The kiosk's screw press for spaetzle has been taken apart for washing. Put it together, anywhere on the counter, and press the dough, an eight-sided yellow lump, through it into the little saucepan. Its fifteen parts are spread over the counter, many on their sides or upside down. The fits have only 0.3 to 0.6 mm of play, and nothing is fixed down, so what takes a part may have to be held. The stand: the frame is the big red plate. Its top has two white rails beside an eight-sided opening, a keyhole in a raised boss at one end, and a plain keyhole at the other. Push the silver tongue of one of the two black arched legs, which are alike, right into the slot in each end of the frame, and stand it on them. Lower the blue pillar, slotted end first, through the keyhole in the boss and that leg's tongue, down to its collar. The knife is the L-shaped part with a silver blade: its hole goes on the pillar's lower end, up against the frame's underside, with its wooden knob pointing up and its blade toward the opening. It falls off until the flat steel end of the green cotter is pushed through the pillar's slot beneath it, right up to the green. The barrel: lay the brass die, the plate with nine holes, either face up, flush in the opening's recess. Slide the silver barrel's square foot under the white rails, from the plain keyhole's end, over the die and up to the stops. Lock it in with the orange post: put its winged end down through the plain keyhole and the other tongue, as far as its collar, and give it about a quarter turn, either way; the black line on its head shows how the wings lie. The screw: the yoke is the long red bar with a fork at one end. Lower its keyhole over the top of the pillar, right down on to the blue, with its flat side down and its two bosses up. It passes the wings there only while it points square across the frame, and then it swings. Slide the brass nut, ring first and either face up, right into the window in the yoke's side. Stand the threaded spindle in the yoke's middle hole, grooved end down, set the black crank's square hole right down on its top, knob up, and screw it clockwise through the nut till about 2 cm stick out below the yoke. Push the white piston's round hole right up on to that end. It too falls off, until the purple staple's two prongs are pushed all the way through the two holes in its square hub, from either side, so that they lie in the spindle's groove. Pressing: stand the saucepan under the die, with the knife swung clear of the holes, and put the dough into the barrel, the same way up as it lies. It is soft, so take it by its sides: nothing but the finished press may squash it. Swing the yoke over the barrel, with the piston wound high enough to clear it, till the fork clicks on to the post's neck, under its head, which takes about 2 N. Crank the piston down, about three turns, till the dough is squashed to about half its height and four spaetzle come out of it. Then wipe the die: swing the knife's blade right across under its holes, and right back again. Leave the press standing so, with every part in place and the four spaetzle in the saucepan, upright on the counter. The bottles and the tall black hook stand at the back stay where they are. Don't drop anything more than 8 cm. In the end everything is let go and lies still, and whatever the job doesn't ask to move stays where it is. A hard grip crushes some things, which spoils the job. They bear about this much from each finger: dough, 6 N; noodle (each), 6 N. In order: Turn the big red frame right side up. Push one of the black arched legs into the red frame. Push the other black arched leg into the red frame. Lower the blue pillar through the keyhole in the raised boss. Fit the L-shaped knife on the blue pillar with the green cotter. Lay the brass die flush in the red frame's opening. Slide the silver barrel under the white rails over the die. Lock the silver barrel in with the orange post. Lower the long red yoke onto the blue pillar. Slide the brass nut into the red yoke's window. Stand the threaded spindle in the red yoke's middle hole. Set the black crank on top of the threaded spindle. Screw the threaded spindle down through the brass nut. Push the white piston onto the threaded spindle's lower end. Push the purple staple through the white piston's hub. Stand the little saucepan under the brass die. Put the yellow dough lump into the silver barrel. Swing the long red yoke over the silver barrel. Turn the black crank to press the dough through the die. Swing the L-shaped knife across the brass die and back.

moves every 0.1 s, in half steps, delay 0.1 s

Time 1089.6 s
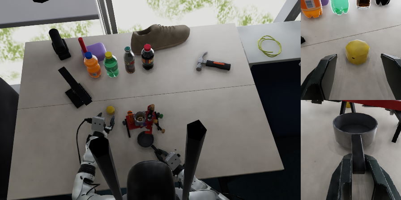C563 R502757320433524571573500569013e567732256 L449755361522527594597498477054e437729274

R501510492
R501506492
R501504492
R501504492
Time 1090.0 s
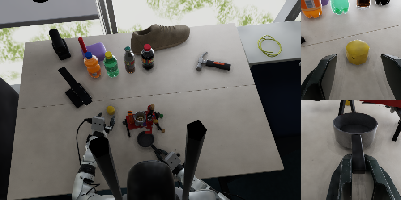C563 R503758319434525570573500569013e566732256 L449755361522527594597498477054e437729274

R500502494
hold
hold
hold
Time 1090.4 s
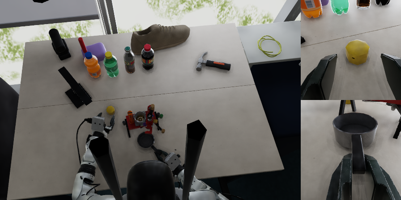C563 R503758319434526570573501568013e566732256 L449755361522527594597498477054e437729274

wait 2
R495502514
R492502525
R489506541
R492510550498502496490
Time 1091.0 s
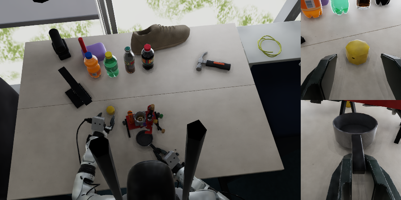C563 R501758322433524570572501569013e565733259 L449755361522527594597498477054e437729274

R492510558
R494510558
R497508540
R499508536
